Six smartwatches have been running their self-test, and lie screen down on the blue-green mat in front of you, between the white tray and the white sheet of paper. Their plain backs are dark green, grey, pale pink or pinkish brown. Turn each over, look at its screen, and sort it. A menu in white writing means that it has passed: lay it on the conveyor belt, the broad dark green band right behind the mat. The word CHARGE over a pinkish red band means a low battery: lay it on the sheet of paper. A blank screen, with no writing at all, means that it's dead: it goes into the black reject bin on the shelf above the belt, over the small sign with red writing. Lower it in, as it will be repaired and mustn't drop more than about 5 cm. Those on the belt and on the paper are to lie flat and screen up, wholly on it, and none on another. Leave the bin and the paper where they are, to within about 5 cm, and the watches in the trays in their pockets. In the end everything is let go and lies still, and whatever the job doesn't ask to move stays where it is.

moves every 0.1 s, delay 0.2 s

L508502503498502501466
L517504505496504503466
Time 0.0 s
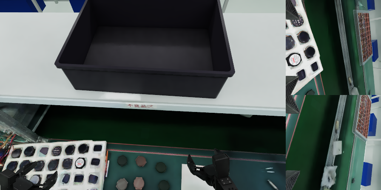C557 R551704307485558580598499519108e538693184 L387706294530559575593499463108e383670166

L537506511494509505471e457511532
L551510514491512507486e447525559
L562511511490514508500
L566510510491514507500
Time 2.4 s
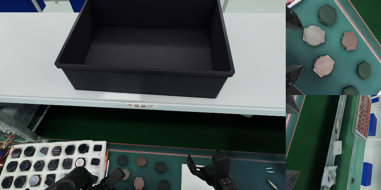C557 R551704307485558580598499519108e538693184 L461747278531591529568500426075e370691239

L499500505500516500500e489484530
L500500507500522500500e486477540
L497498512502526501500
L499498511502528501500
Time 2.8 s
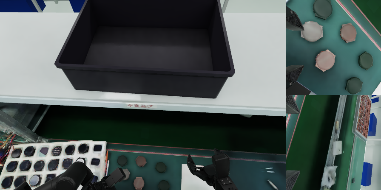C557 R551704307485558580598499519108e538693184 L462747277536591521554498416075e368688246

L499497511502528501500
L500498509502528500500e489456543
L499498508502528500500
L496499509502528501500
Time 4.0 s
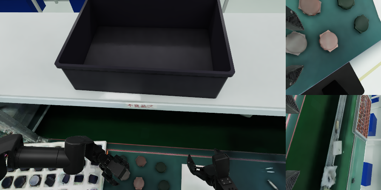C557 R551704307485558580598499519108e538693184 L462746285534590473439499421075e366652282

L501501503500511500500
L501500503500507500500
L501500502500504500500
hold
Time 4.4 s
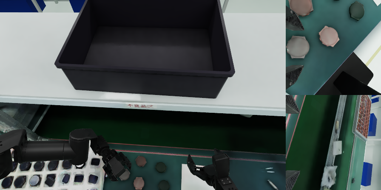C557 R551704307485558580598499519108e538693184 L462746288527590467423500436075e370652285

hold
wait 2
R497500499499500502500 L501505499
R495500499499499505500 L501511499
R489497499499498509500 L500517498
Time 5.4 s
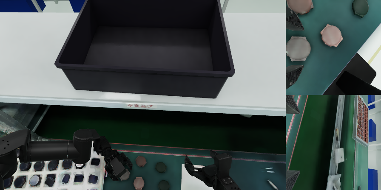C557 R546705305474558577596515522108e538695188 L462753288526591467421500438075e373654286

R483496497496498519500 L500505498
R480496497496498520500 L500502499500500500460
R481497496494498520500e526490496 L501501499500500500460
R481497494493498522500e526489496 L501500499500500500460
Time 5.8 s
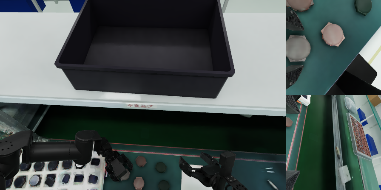C557 R535704304453552572587543526108e539696194 L463756288526591467421500438070e374656286

R478496492493497525500e518492497 L501500499500499500460
R478497492493497525500 L501491499499498497460
R482501494493498521500 L501483498497496494460
R479499495494497520500e501499499 L503467502494492488490
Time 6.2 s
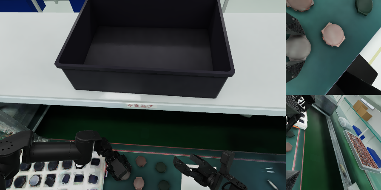C557 R525702302436540566569568525108e545694194 L463755288527590467422500438056e373655285

R478500495494497521500e502498496 L506455503491489483490
R478502494494497520469 L508452505490486480490e467503474
R477502494494497520469 L511453504489486479490e471507472
R477500494494497521474e503496493 L514456503488486478490
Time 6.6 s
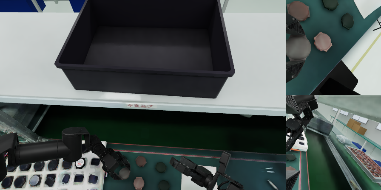C557 R517701300424524560544587522106e546694194 L465741288547579462430507429056e364654280

R477500495494496521488e508494491 L515459505489486478490
R476504492493496520500 L515464506489485479490
R475501493494496520500 L516465505488485479490
R476499494494496520500e502498496 L516466504488486479490
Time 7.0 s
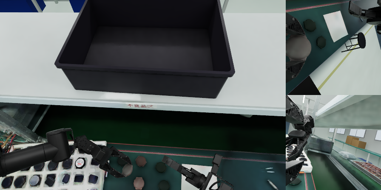C557 R507700298417504555515597517078e546693192 L472722289577553463450514415056e355657271

R477499494494496520500e507496496 L516467505488486479490
R478503492494496517500 L516468504488487480490e500521482
R480502494495497516500 L515469504489487480490e502523482
R485499496496498514500e504498499 L514472503490489483490
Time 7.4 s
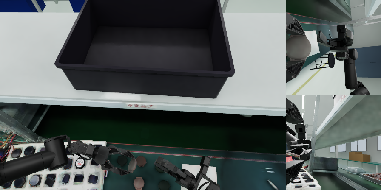C557 R498699296416484551486599509078e546693191 L479707291595520475472510404056e354662265

R487499497497498511500e511495499 L512478501492491486490
R490503495497498506500 L509484501495494490490
R493502497498499505500 L506490499496497494490
R498501499e507497500 L502494502498498497490
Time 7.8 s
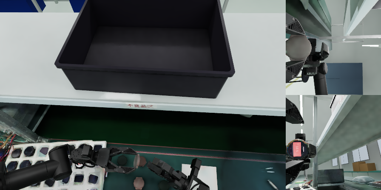C557 R492699294418471550469595504078e546693191 L484697293599496488489502401056e355668260

Re509496500 L501497501
R498501498
hold
hold
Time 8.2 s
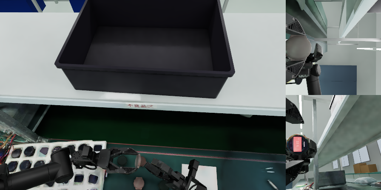C557 R491699294419469550466594503078e548692191 L485695292599492491491500400056e355670259

hold
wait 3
R495499501
R490497501
R484494501
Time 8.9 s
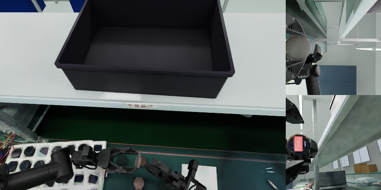C557 R491699294419469550466594503078e547692191 L485695293599491491491500400056e355670259

R480493501e498500498
R483493501e500499499
R486496499
R492498500
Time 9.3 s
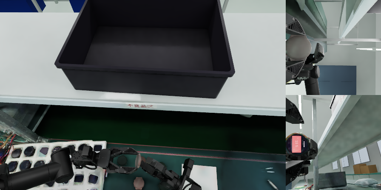C557 R485696295420468550465594504078e546692190 L485695293599491491491500400056e355670259

R496499500
R498500500500499500460
R499500500500499499460
R500500501500500499460
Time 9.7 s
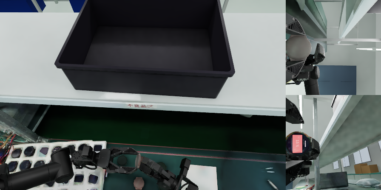C557 R482696295419469550465594503074e545693190 L485695293599491491491500400056e355670259

R500501501500500499460
R500501500500500500460 L500500499500500500519
R500501500500500500460 L500500499500500500519
R509504500500500499490e511496501 L496498500500500500517
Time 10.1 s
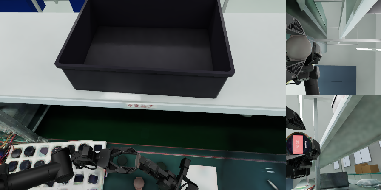C557 R482695295419469550465594503054e546692190 L485695293599491491491500400056e355670259

R518505498501500499490e516494502 L492497501500500500507
R535514493503497490490 L489502502501501504500
R547520489505495482490 L490506503502502508500
R556521489507495476490 L505517504504503513500
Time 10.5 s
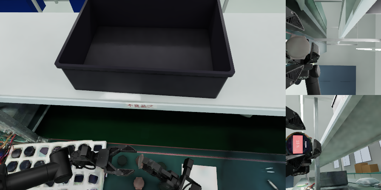C557 R487698293417471548469595504054e551690191 L483695293599492491491500400074e355669259

R556521485508494474490 L521526503505505516500
R556521484509493473490 L530529502505506517500
R556521483508493473490 L530529503505505517500
R555521483508493473490 L530530503505505517500e525505522
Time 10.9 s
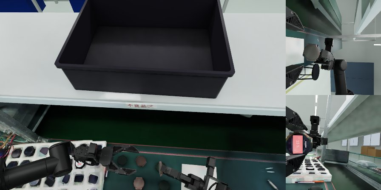C557 R508708288408497539502599512054e566680191 L487704294598512486485502401074e356666263

R555521482508492474490 L530530503505505517500e530506523
R554522482507492474490 L529530504505505517500
R553523482507493473490 L527531506505505518500
R547524483508493474490 L523533504505505519500
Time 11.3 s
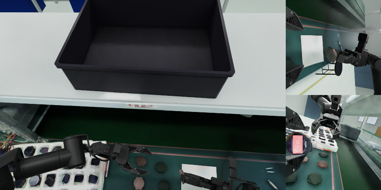C557 R531717281410530531538589526054e577665189 L500717294591538480477503403074e367668273

R542526484507492474490 L519534503505506518500
R534529485507492474490 L514534503505506517500e539501516
R529531488508493474490 L510535504505505518500e539502513
R522533489507493475490 L507530502504503515500
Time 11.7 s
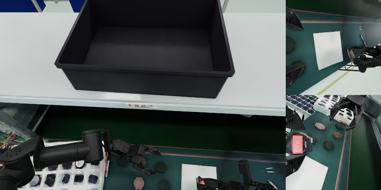C557 R551728276425561527566563541054e581655183 L508731295576561477469503405074e382667283

R517535490507493475490 L505526502504503513500
R510535492507492477490e492501487 L500523502503503511500
R504535492506493479490 L500518502502503509500
R500529495505495483490 L498514503502501507500
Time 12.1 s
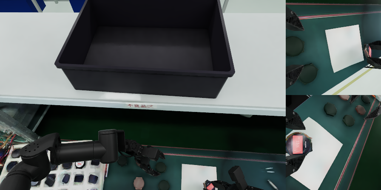C557 R562742273452582529580527554054e579653178 L511743295560577477463501407074e396667286

R497524495503495487490 L499509503502501504500
R497517496502497491490 L499505502
R496511497501498494490 L498502502
R497506498 L499501502
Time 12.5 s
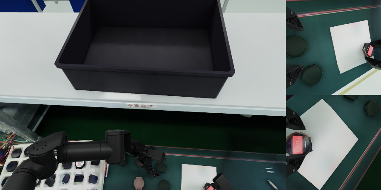C557 R564753272471590533580504561054e577654176 L511748295554581478461500408074e401666288

R497502498 L499501502
L499501502
hold
hold
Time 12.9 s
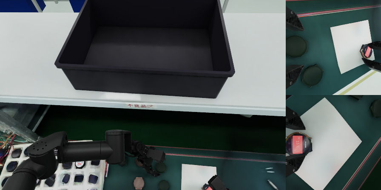C557 R564755271474591533579500562054e577654176 L511748296553582478461500408074e401666288

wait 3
R498500501 L500504500
R497500503 L501508500500501501500
R496500505 L501512500
R496500505 L501515500499502500500
R497499503500500501518 L500514500
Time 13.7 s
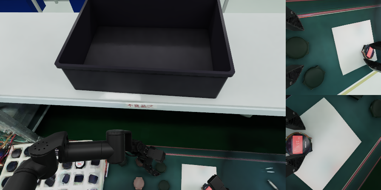C557 R563755272474591533579500562054e577654176 L511750296553582478460501408074e402667288

R498499502500500501518 L500512500
R499500501500500500516 L501507498
R500500500500500500507 L500504498
R499494500499501504500 L499502499500501500460
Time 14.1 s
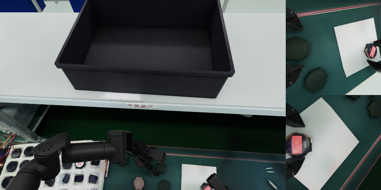C557 R562755273474591533579500562066e578654177 L512755297552582477459500409074e404668287

R499488500498502508500 L500501499500501500460
R499477501496505516500 L500501499500500500460
R496469501493507523500 L500500500500499500460
R496465506493508524500 L500492500499499498460
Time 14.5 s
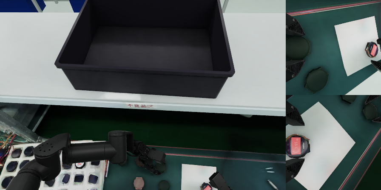C557 R560751273465589531579510560070e578654177 L512755296552582476458500409053e404668287

R492464508493508525500 L500485499498499495460
R485465510492508526500 L498470500497497488490e469508491
R480466511492508526500 L496458499496495482490e457511486
R473468513492508527506 L490452498494494478490
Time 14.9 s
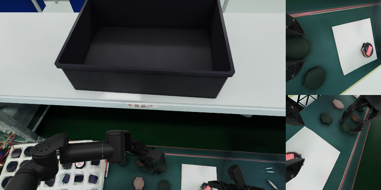C557 R555738273437573526574547548070e579656180 L512751296557579475459501409053e400669286

R468471513492508527506 L487450497493494476490
R460472514492507527505e491526515 L481454498493493476490
R454473516492507527500e485533513 L479458497493493476490
R448473518493508528500 L477462496493493476490e465514463
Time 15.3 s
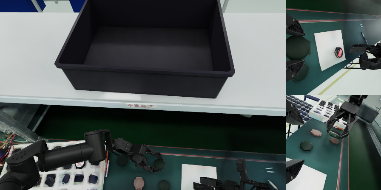C557 R543725277416547527554578533075e579661187 L508731296580554475467505406053e382672278

R448475519493508528500 L475464496493493477490e472515462
R447475518492508529500 L474465495493493476490
R448474518492508528500 L473465496493493476490
R448474517493508528500e468529503 L474470497493494478490
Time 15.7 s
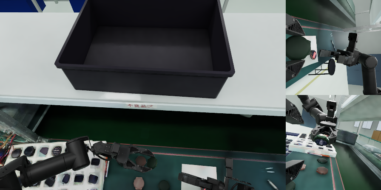C557 R522714284407514534521596518076e571675191 L499713294596521479478506403053e368677265

R449475517493508528500e470521499 L475471498493494479490
R456484512492506523500 L480476498494495483490
R462485509493505520500 L484483498496496487490
R474488508496503514500 L489487499497497491490e501509485
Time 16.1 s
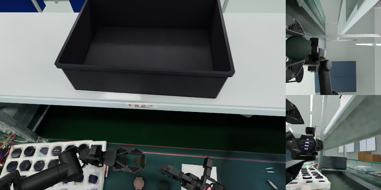C557 R501703291412482544484598507076e558687192 L489699293598487487487503401053e364681255

R482494504497502509500e493503498 L493492500497498494490e501507488
R493497504499501504500e501499499 L497495501498499496490
R496501498 L499498501
hold
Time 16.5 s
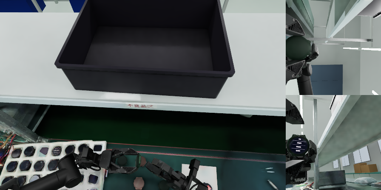C557 R492699294419469549466594504076e550691191 L485694293596475491490500400053e363683250

hold
hold
R495498501
R490496502
R483493502
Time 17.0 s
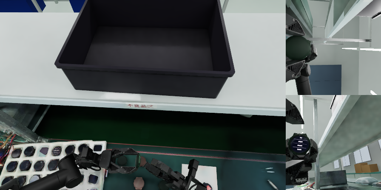C557 R491699294419469549466594503076e550691191 L485694293596474491490500400053e364684250

R480492502
R483493502500501501500
R487496501
R492498500
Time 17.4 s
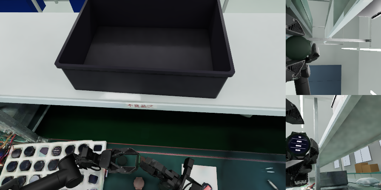C557 R485696295419469549466594503076e547692191 L485694293596474491490500400053e364684250

R496499500
R498500500499500500460e505498500
R499500500499500500460e506497500
R499501498500499500460
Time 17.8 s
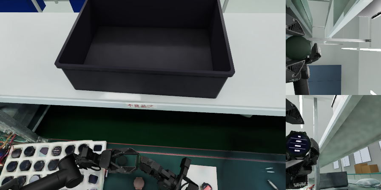C557 R482695295419469550466594503072e545693190 L485694293596474491491500400053e364684250

R499501499500500500460
R499500499500500500460 L500500500500499500522
R500500499500500500460 L500500500500499500522
R508504500 L496498500500500501519
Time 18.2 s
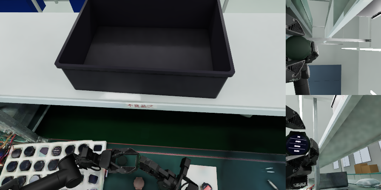C557 R482695295419469550466594503056e547692190 L485694293596474491491499400054e364684250

R517507501500500499490 L491497500501500501508
R531515514501499490490 L490501499500498504500
R540521525503498482490 L492505496499497508500
R546523536505497475490 L507517489498496514500
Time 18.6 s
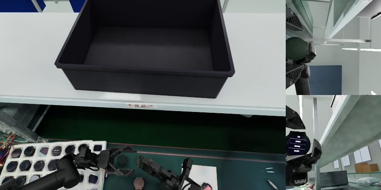C557 R486698295418471549468595502056e550691192 L483694293597476492492499400074e361682249

R546523540505496473490 L522525485497495517500
R547523544505496472490 L528526482497495518500
R546523543505496472490 L528526483497495518500
R546521543506496472490 L529526483497495518500e505505500
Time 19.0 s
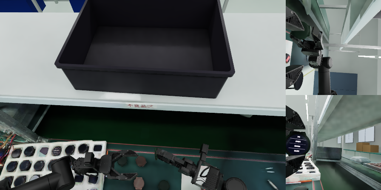C557 R504710308410500544503600505056e564685207 L488702290600496500500495400074e356678248

R545520543506495473490 L530526483497494518500e512511501
R541521541505495473490e516472542 L530523483497494517500
R539522539505496473490 L530524483498495517500
R533524532505495473490 L528525485498495517500
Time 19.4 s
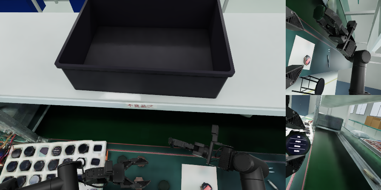C557 R523722323414534539542590513056e573676225 L499715284596525510512492401074e359680249

R527524527505495473490 L525525486497495517500
R520526522505495473490 L520526489497495518500
R517528519505495473490 L517526491498494518500e548523502
R511529514505495473490 L514527494498494517500e550522496
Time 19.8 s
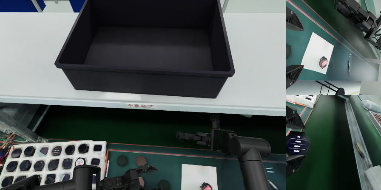C557 R537735335433564536573565520056e575670236 L509728279585550516523492403074e373687253

R507530512504495473490 L511529494496494517500
R502528508504495476490 L506527497497494516500
R500526505504495478490 L505523498498495513500
R499522503503496482490 L503519498498496510500
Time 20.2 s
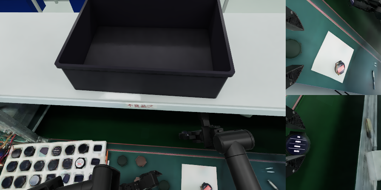C557 R544748340461584537591529528056e572671240 L513740277567571521533497406074e392695252

R496520500502497485490 L501516499498497509500
R497514500501498490490 L500511500498498506500e515499505
R496509499501498494490 L500508500499498504500e507496510
R499504500501499497490 L499505504501499503500
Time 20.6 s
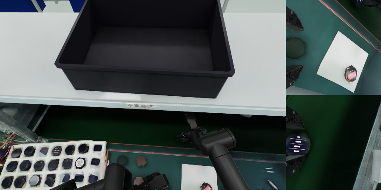C557 R544757341482590539594504533056e569674242 L514747276556580522538499407074e404698250

R499502500
hold
hold
hold
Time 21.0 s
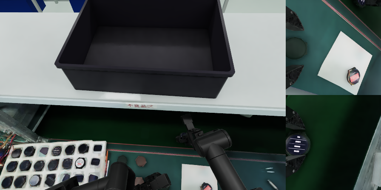C557 R544758341486591540594500534056e568675242 L514748276553582522539500408074e405697252

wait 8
R499501500500500500516 L500504500
R499501500500500500516 L500508500
R499501500500500500514 L499512500
R501500500500500500506 L498515500e493496508
R500495500499500504500 L498514500e493496509
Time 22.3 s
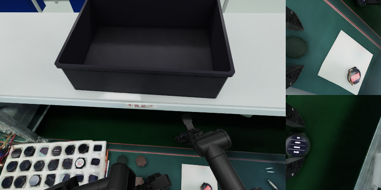C557 R544758341486591540594500534067e567675242 L515750276553582522539500408074e405696253

R500490500499501507500 L497512502
R501478501499503514500 L499507501
R499470500498504520500 L499504501
R500466497497505523500 L499501501500500500460
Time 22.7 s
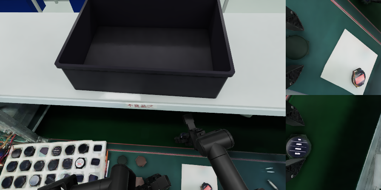C557 R542756340478590538594509533070e569674241 L514755276553582522539500408074e404696255

R496465495497505525500 L499500501500500500460
R493467491496505525500 L499500501500500500460
R490468487496505525500 L499500500500499500460
R486469483496505525500 L499490501500501496460
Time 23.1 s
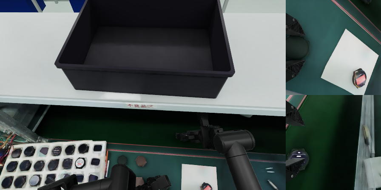C557 R539742339450578537586543527070e573670239 L514755276553582522539500408054e403695255

R484471480496505526500 L500481500501502492460e480494510
R479473476496504526507 L496462505503505485490e458488512
R476475473496504525507 L493449505504508479490
R471476469496504526505 L484445511506508475490
